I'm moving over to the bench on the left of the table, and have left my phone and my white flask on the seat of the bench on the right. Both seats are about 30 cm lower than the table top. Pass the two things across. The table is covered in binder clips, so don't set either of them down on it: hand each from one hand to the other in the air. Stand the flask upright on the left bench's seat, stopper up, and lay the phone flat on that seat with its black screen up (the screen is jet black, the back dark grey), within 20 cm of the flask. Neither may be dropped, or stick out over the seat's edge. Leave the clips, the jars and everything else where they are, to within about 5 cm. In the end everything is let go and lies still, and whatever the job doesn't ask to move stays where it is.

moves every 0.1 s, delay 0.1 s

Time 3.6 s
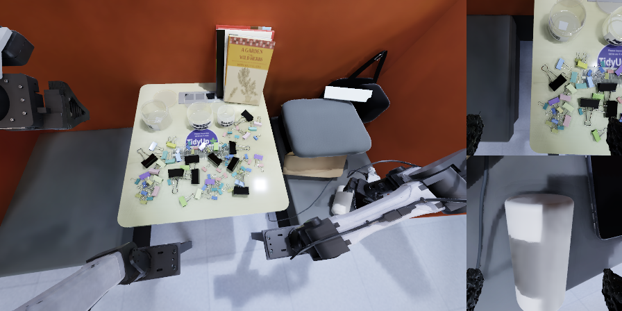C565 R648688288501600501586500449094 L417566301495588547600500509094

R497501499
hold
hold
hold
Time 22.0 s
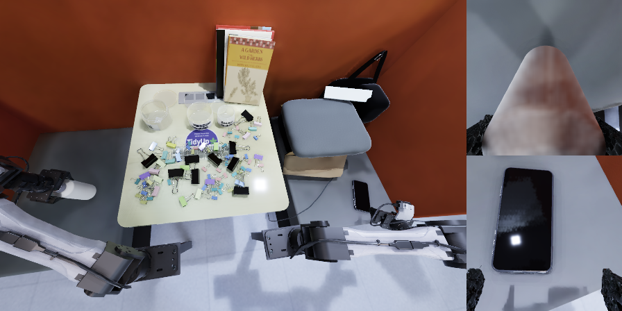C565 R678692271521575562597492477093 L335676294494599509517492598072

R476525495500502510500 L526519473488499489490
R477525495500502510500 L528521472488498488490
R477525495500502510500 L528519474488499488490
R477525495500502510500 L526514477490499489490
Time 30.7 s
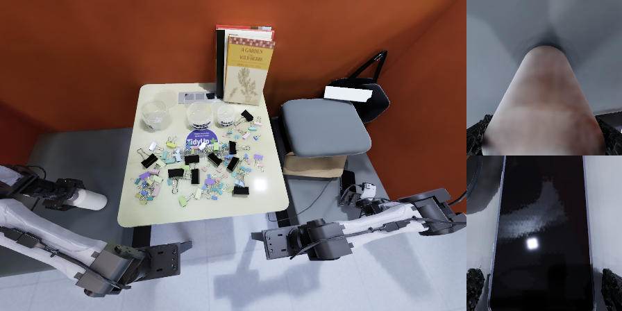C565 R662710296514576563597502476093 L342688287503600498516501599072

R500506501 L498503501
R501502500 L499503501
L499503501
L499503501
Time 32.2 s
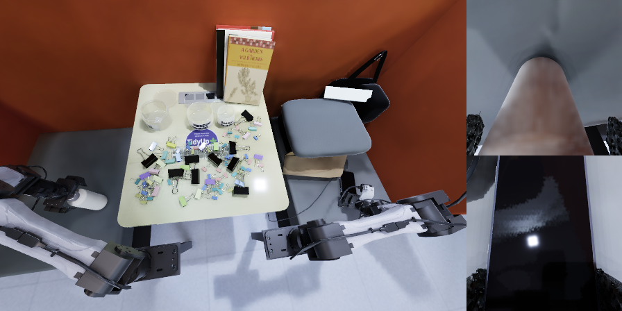C565 R660712292514577562598500478082 L339690288499600501516500599094

R477429453499493504490 L507493496498500496500
R478405479501487500490 L506493496498500497500
R484390499504483495490 L503493498
R484385510505480493490 L502493498499500499500
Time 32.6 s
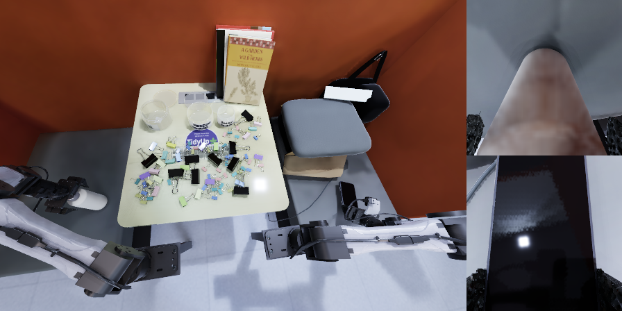C565 R650698276506581559598507480082 L342690287502600499516501599094

R476389511505479495490 L503494498499500498500
R466395512505478498490 L504482498499500498500
R458398512505477501490 L504471497499500498500
R453399511505477503490 L501452500
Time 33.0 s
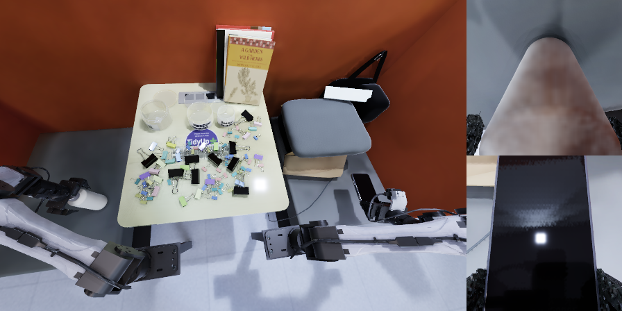C565 R649668277503581559600498498082 L344689285506600496516503599094

R449399510505477504490 L498438501501499501500
R444399511505477503490 L503427503502498502500
R443398512506477502490 L510424505503497503500
R437401514506478501490 L538431501503497500500
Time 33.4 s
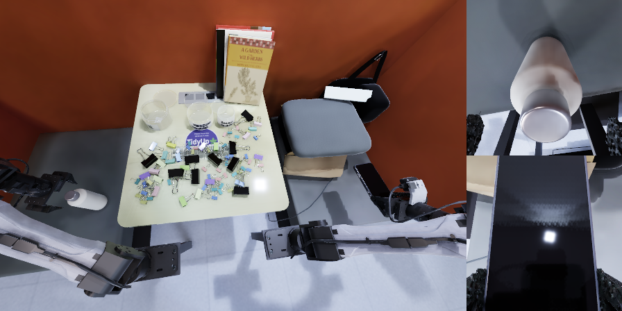C565 R638643280491581558598498518082 L342670286503600498515502599094

R433405515506478501490 L562440498502498497500
R424415516505479501490 L579447497501499494500
R419423516505479500490 L581450501502499494500
R413435517505480500490 L577451503503497495500
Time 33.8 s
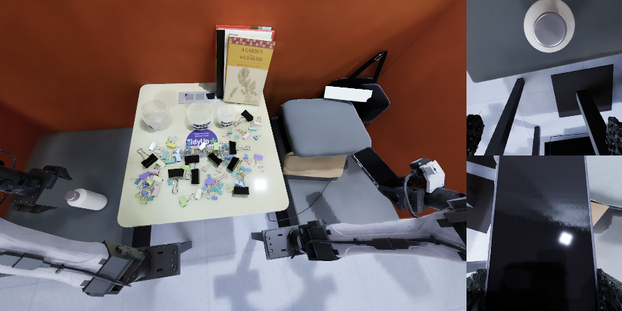C565 R624620285482581556592493539082 L359649284504600499514501599094

R406446516505481502490 L576451502503496496500
R401461516504482505490 L575453505503495496500
R402468516503484505490 L576455507502495496500
R403476516504485503490 L575458511502495496500
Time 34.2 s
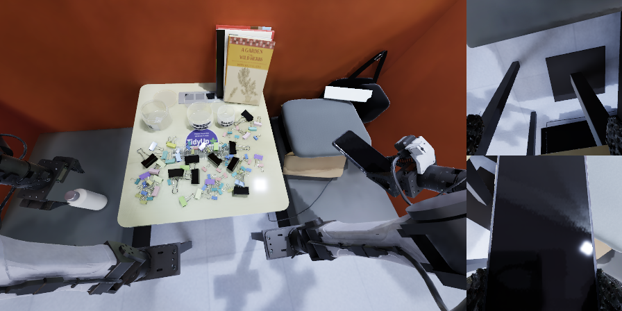C565 R601606294475581553581487557082 L381631285504600503514497599094

R406481517504486502490 L575460512501495495500
R408487518505487502490 L574462515501495496500
R413492520506488500490 L573463517501495496500
R415496521506489501490 L570462522502494497500
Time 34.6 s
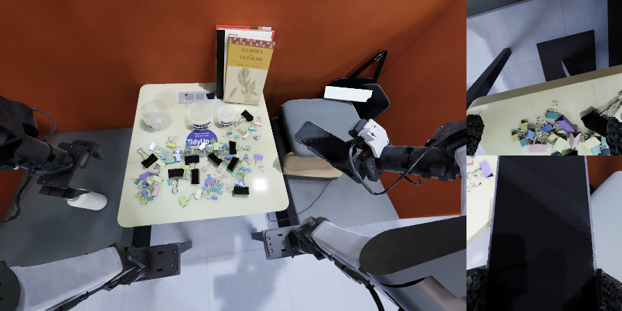C565 R568602303464581546563484576082 L408616291505600505517494598094

R416497521507491501490 L566459527504493498500
R417496523507492503490 L565459529504493499500
R418495525508494504490 L565460529504492499500
R417494525509493505490 L565463531503493499500
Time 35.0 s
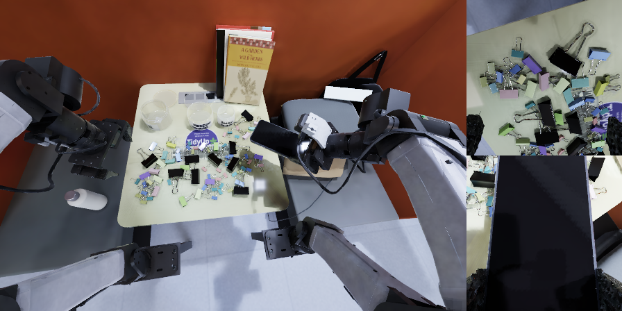C565 R541604307457582539547484587082 L428604300505599510519489597094

R417494524509492506490 L564468533502494499500
R423496522507492506490 L560477534501496499500
R428498521506492505490 L557481535502497500500
R439494520507494505490 L550488536503498500500
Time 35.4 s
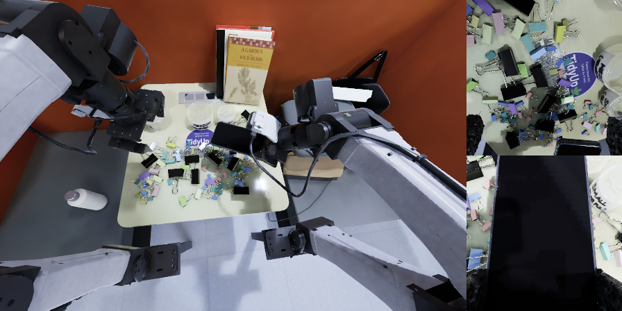C565 R511610311450582527529487595082 L454591312509598517522482596094

R445485522510494506490 L545494538505499500500
R455477523511496507490 L527510524501498502500
R461474522511496507490 L513522512498498503500
R474474518511498507490 L503519507499497503500
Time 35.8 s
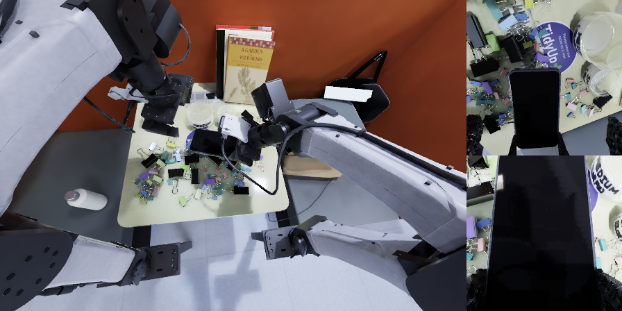C565 R497613313449583522522488597082 L466590318510598517523481595094

R484475515510499507490 L501515508500498503500
R491475513510500507490 L501511510502498502500
R492475512509500507490 L501509511502499502500
R491475512509500507490 L502509511
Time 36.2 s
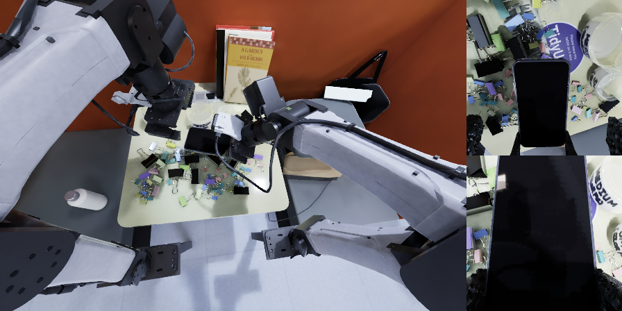C565 R495613314449583522521487597082 L465592317509598515522483596094

R491475512509500507490 L502508511
R492476511509500507490 L502508510
R494479508507500506490 L502506508
R496484504505500504490 L502503504
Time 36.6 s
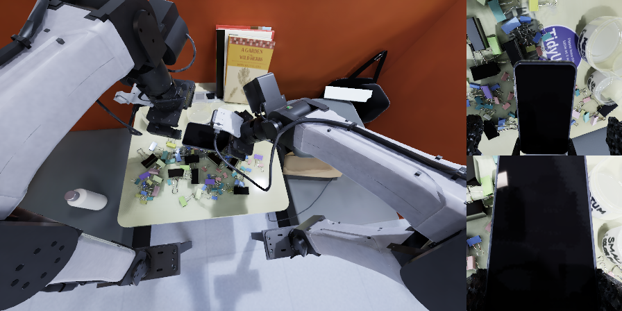C565 R494610316446580527522482596082 L465594319507598516521483596094

R498489501503499503490 L501501502
R499495500
R499499498
R499501498
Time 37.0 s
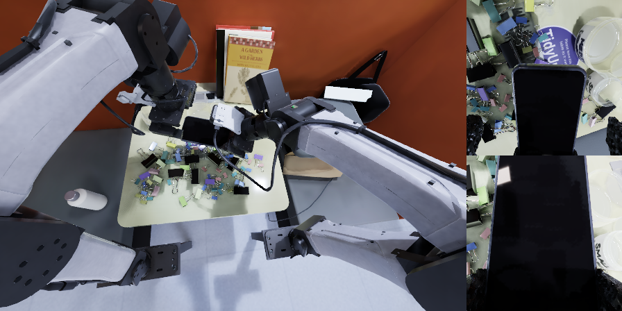C565 R493607317445578530522480595082 L465594320507598517521482596094

R500501498
hold
hold
hold
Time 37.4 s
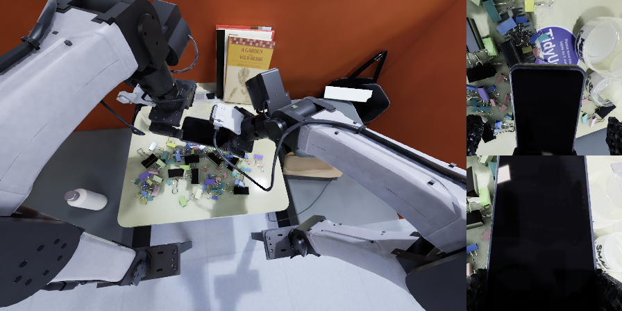C565 R493607317444578529522480595082 L465594320507598517521482596094

hold
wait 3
L503508507503500499500
L505516516506499497500
L505523515505499498500
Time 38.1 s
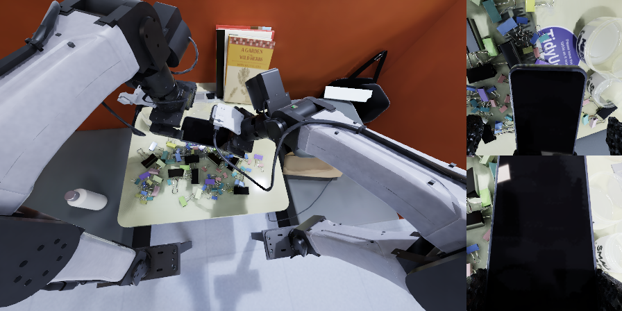C565 R493607317444578529522480596082 L465597320507598516522483596094

L504523513504499498500
L503518511503499498500
L502515509503499498500
L503510509503499498500
